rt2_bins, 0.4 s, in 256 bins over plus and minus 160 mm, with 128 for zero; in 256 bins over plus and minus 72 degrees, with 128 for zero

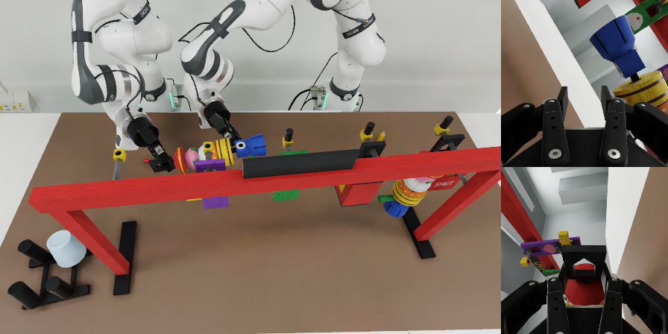R 558 -233 224, 80 60 4, -4 12 -99, 46. L 463 -53 179, 90 44 1, 23 -50 84, 40. Camera 1047 -42 876, -58 3 -81, 3 100 2

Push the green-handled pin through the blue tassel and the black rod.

0 128 128 128 128 128 128 236 108 137 98 153 175 100 138
